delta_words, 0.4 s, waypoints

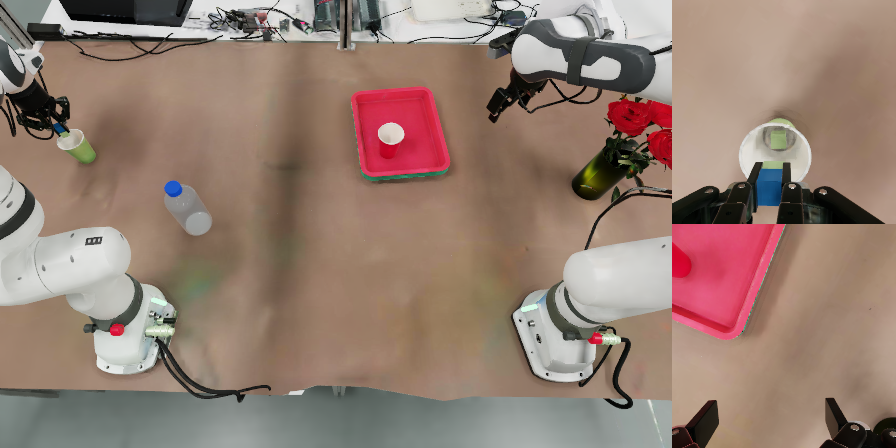R 414 772 674, 0 100 0, 86 0 51, 88. L -785 900 734, 0 100 0, 84 0 54, 19. Camera 1034, -1 90 43, 100 1 0

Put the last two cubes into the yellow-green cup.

R down 1 near 1 ccw 1 close 1 L left 1 down 29 away 1 tipaway 0 close 19
